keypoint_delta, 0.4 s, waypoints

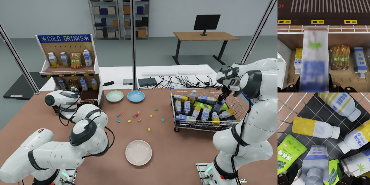R 703 771 862, 0 100 -1, -81 0 -58, 80. L -555 701 919, -5 50 86, -100 -2 -5, 49. Camera 996, 0 61 79, 100 0 0

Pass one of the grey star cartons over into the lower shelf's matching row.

R500503500499499506501500503 L490521640540498503461496500
